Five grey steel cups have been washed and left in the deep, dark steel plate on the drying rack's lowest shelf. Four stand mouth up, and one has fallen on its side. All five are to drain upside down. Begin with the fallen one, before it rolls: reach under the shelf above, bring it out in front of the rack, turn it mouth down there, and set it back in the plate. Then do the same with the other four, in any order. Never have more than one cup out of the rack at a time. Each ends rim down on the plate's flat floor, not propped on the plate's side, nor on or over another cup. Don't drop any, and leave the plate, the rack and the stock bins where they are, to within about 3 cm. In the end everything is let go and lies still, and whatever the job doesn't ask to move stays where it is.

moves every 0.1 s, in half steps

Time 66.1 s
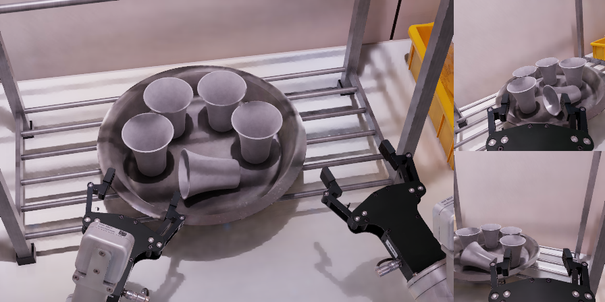C551 R537656370456483588590494544070e599675239 L478662365527492596594523476069e439672225

R496502502498498496492 L500500498498500496500
R492502501497496492493 L499498494497500492500
R481500504494494483495 L499496488492502483500
R473502505493490475500 L500496482489504475500
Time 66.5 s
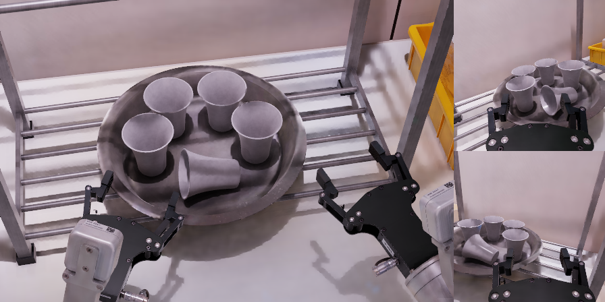C551 R534658370452491587587488547063e601674241 L478661364527494596596513474069e440672224

R469500507493486469500 L499494478487504468500
R469500509492486467500 L497496475486504466500
R467498508490488467500 L497494475486504466500
R465498508490486467500 L497494475488502466500
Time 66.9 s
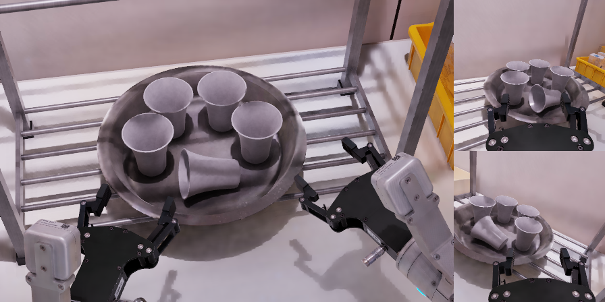C551 R528660371445508583579474555063e605671249 L477660360528496596595490471069e442674220

R465498508492486467500 L497494475488502466500
R469498511492486465500 L499496476486504464500
R467500508492486465500 L497494475486504464500
R469498511492488467500 L497494475486504466500
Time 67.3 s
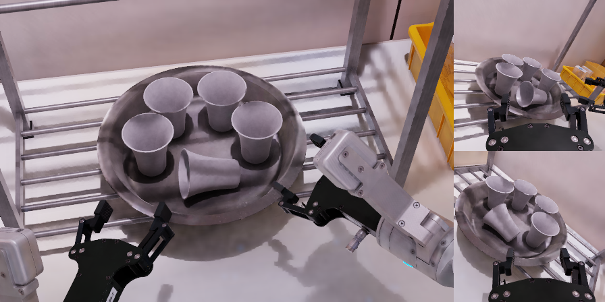C551 R520662372441532574562460567063e607664264 L477659355531499595587460471069e446675215

R467498510490486467500 L497494475486504466500
R468498513490486465500 L495494475486504466500
R470496515492488465500 L495494475486502466500
R468498514492488467500 L495494475486502466500
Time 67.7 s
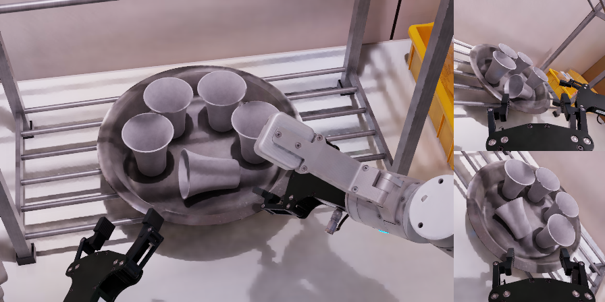C551 R514665374445553565544453576063e605654279 L476657350533501594573437474069e450677211

R466498512492486467500 L497494475486504464500
R466498512490486467500 L495494477486502466500
R481492510496492481500e477456542 L496496485492500481500e505500489
R479492512496492479500 L496496485492502479500
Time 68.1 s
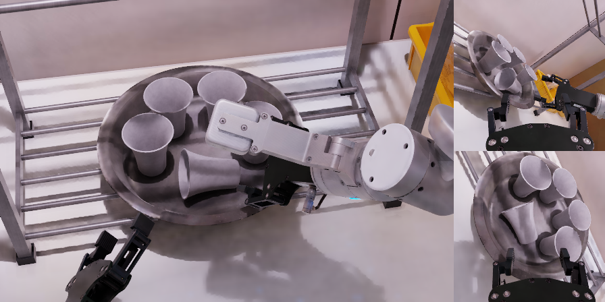C551 R508666375452567556528451583063e600643290 L476656346536501593557421479069e453677208

R487504505496494483500e479468526 L497500488493502487500e493498491
R479492510496494481500 L496498485492500481500
R487502505496496485500e477468522 L499500488494502485500e495498491
R481494506498494486500 L498498486492502481500
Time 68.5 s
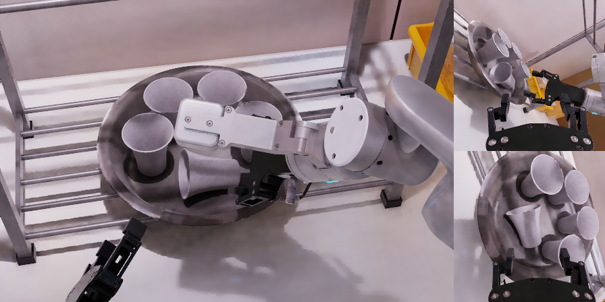C551 R505666376458574552519451585063e595635296 L475655344537501593546413483069e453677206

R492502503497496490500e482476514 L499500490493502487500e491498491
R485496506498494486500 L497496488492502481500
R485502504494494483500 L498498484490502479500
R487496505499496492500e479476512 L497498490495500487500e497498490
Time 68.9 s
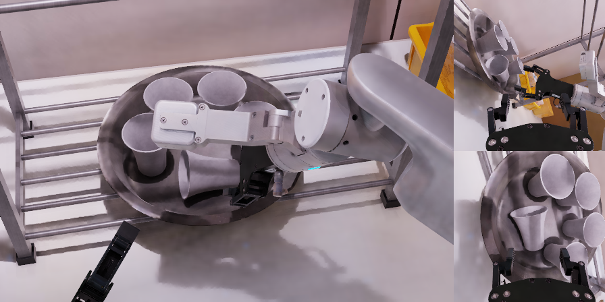C551 R503667376463580548511453587063e590629299 L475654341538501592534407487069e454677205

R491496505499496492500 L499500490495502489500
R490504503495496487500 L499500488492502485500
R483498504498494486500 L496498485490502481500
R490498503499496492500e479484506 L499498490495502487500e497498492
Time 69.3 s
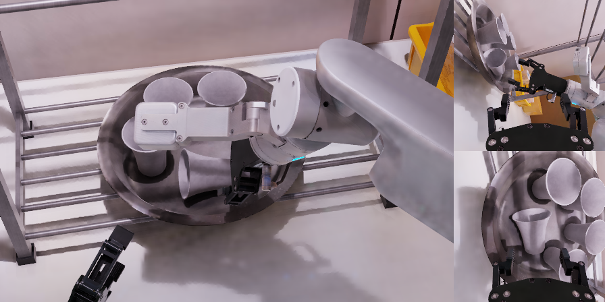C551 R501668376468584545504454589063e585624301 L475653339540501592523403491069e454677203

R491498505499498492500 L497498492495500489500
R490502503495496487500 L499498488494502485500
R490498501497496492500e477478505 L499498492495502489500e493498491
R491496505499496492500 L499500490495500489500
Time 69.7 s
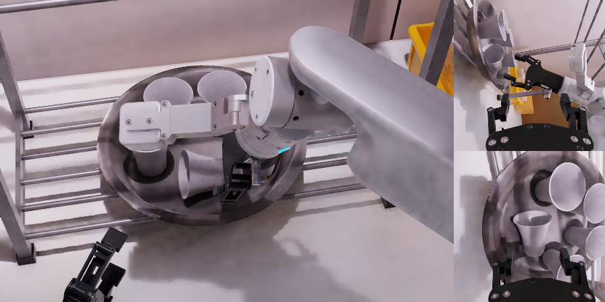C551 R499668377472587542499456590063e580621302 L474653338541501591515401494069e454677202

R491502505497496490500 L500500486494502485500
R486500502497496490500 L498500486492502481500
R490498503497496490500 L495498487492502483500
R494498501499498494500 L497498492495500489500
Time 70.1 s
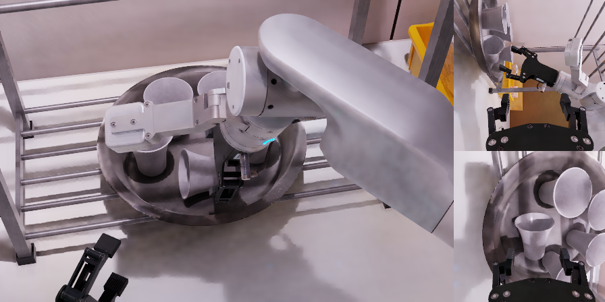C551 R498669377477589539494459591063e574617302 L474652335542500591503400499069e454677201

R498498502e496482502 Le491496493
Re502484502 L500502496498500496500
R507496507 L502502496
R504498504
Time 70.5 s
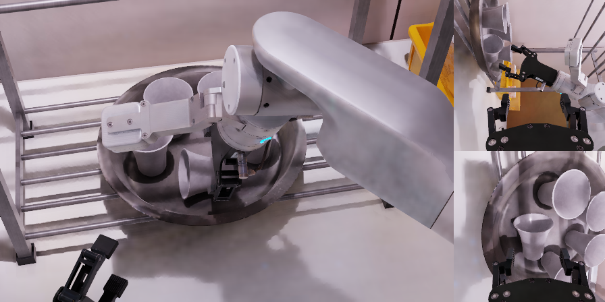C551 R497668377478589539493458591063e574615303 L474652335542500591501400500069e453676200

hold
hold
hold
hold
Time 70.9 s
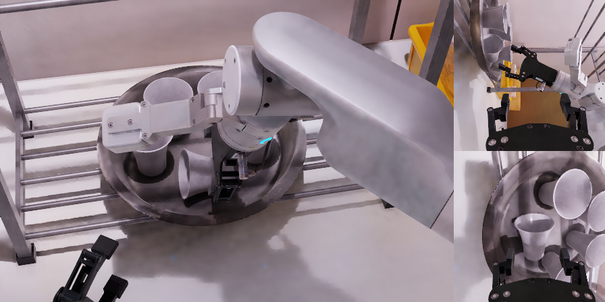C551 R497669377478589539494459591063e574615303 L474652335542500591501400500069e453676200

hold
hold
hold
R498510504
R495520507
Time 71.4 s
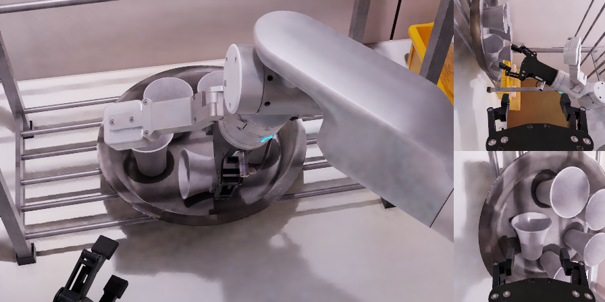C551 R497669379478589540494458591063e573615303 L474652335542500591501400500069e453676200

R489534507
R487540507
R489538505
R491534505
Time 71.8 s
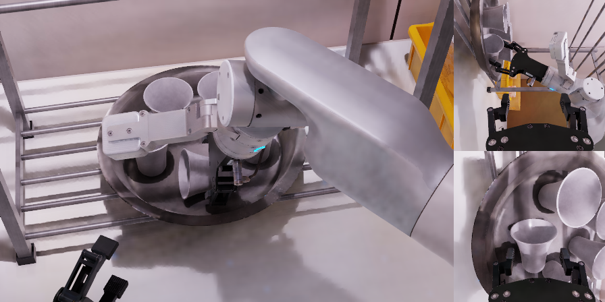C551 R496676381478589540494458591063e570617302 L474652335542500591501400500069e453676200

R492526503
R492520501
R494510499498498500460
R496506498498498500460
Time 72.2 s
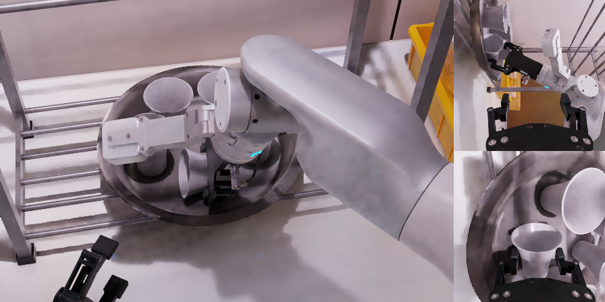C551 R496679382478589539494459591049e567618301 L474652335542500591501400500069e453676200

R496504496500498500460
R496502496500500500460
R496498496500500500460e502490502
R496492498500498500460
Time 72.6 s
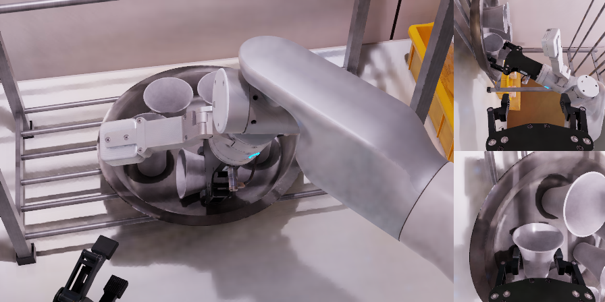C551 R495679381478589539494459591047e568617302 L474652335542500591501400500069e453676200

R503468494507496495490
R503446488511492493490
R502432484517488490490
R504428480519488488490
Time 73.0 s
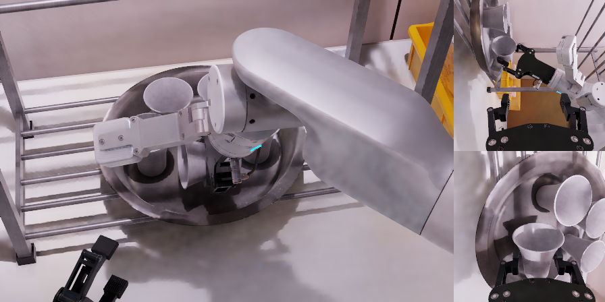C551 R496668379481587545486452587047e573613303 L474652335542500591501400500069e453676200

R500446482515490492490
R500446482517488492490
R503438476519484488490
R501440476517486488490
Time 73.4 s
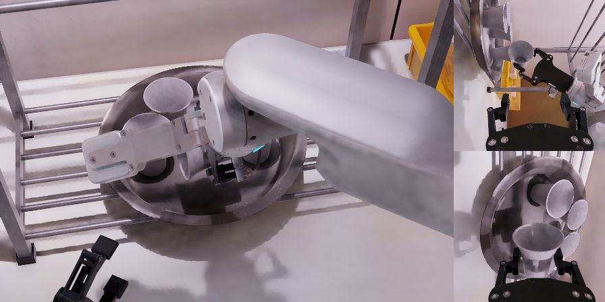C551 R496657374482582554475443578047e578606304 L474652335542500591501400500069e453676200

R499440476522484486490
R497438470526480483490
R497444470524478481490e517438496
R497452472525478479490e513436493
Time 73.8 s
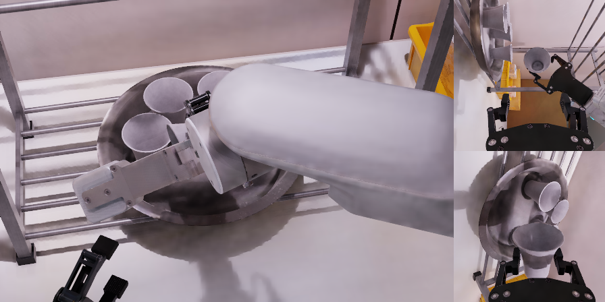C551 R496648369484576563460437566047e582598303 L474652335542500591501400500069e453676200

R498458480527478477490
R496468479525476479490
R501478478521478476490
R500480480521478476490
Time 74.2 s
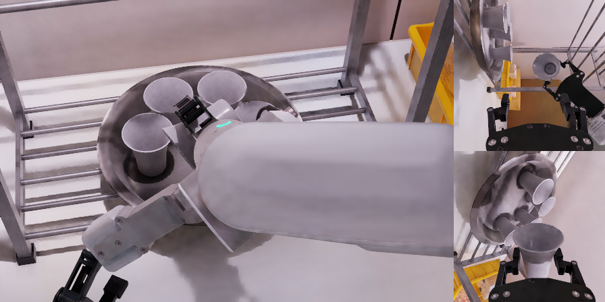C551 R496641365484567573440435547047e583590302 L474652335542500591501400500069e453676200

R498484482523478476490
R500488482523478476490e496452485
R500494482523480476490e492452485
R500492484525480475490
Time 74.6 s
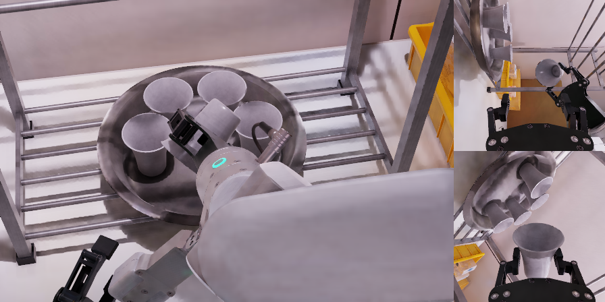C551 R496639362484557581424441527047e583581300 L474652335542500591501400500069e453676200

R498500484523480474490
R498502484523480474490
R498506484523480474490
R500510484523480474490
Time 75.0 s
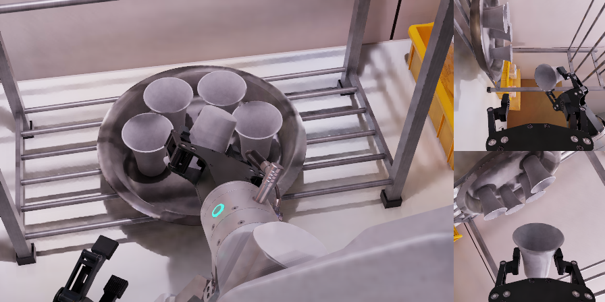C551 R496639360482546587412453506047e580576298 L474652335542500591501400500069e453676200

R500512484525480477490 L502498500500502504488
R502514486525480477490 L506498501501502508488
R504518484523480474490 L511490505504504519492
R504518484523482474490 L517486506505508525500
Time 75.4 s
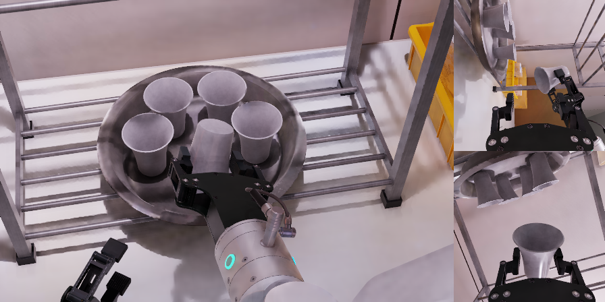C551 R497642358476533591406470486047e576573296 L475653335543503590507400500058e452676200

R506518485523482476490 L521482508509510531500
R508520485523480476490e486504500 L523482509508508535500
R510522485523480474490e491512505 L525480509508508535500
R514530485521484474490 L525480509508510535500
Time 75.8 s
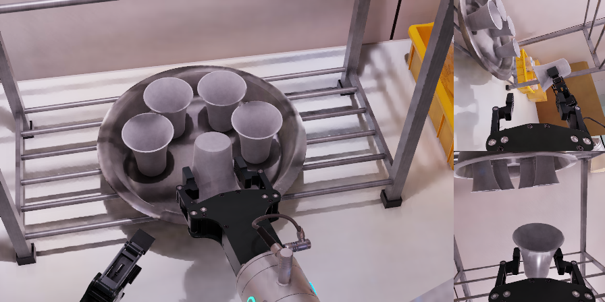C551 R498645355467520592406493468047e572572295 L480650336548511587533406494058e445675206

R512530485519484478490 L525482511508510537500
R508524487518484480490e493516507 L523480511508510537500
R509518489516488484490e509522513 L523480511508510535500
R513522491510492487490 L523480511510510535500
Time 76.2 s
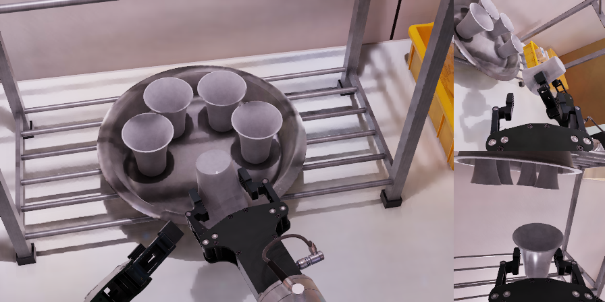C551 R500648353460513591410510459047e570574296 L485648338550520584556418486058e439673214

R509518491510492487490 L523480511510510537500
R507516491510490487490e511518509 L521482510508510537500
R505514491509490489490e530530518 L523480513508508535500
R513520493509494491490 L522480515510508535500
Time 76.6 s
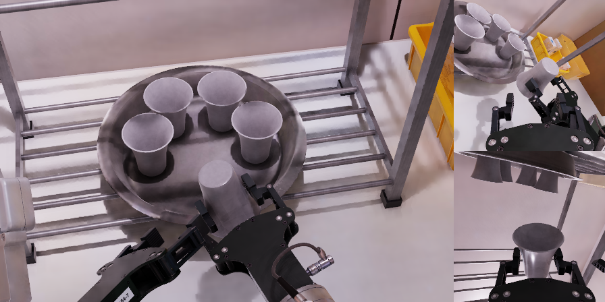C551 R501650352454509589414521454047e573578298 L490646340549529582574436478058e434669223

R509520491509492489490 L521482512509508531500
R511518493509492489490e538534516 L515486512507508527500
R511514495507496491490e539532512 L511490509505506523500
R509514495505496493490 L507492511504504521500
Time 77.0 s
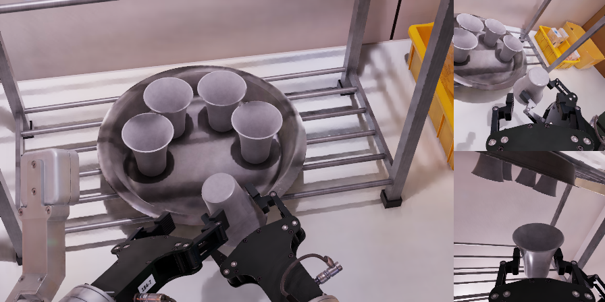C551 R502652351450506586419531451047e579583300 L494644342548535581583451472058e431666231

R502508496 L509494511504504521500
R502506498e531524508 L507492511506504521500
Re543532509 L507494511506504519500e479474528
R504504500 L507496513504504519500e475470529
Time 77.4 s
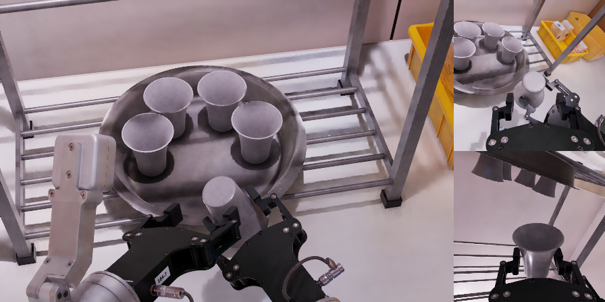C551 R502653351450506586420533451047e584587301 L496644343546539580587464468058e429663236

L505498513502502516500
Re532528504 L505496513503502512500
Re544538505 L505498513503502506500
R506504501 L505498511e486484513
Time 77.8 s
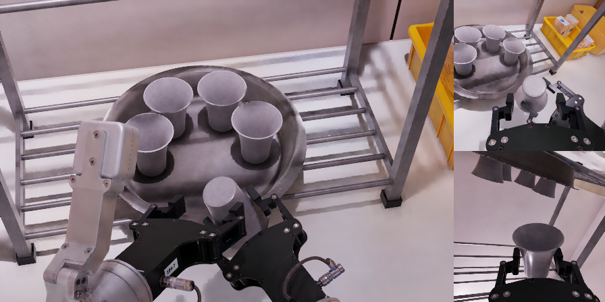C551 R502653351450506586419533451047e588590302 L497644345544541580589470466058e428660239

L501498506e487486509
Re520518502 L496498504
Re520520502 L498496504
L498496504
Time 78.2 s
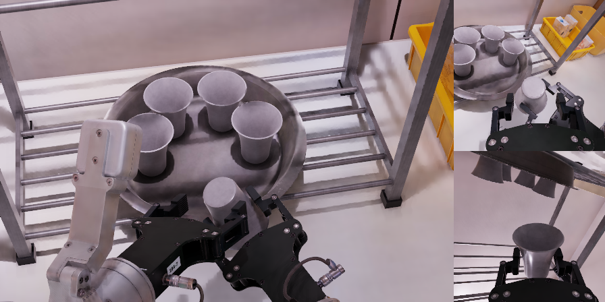C551 R502653351450506586419532451047e590592302 L498644345544541580589470466058e426659240

L498496504
hold
hold
hold
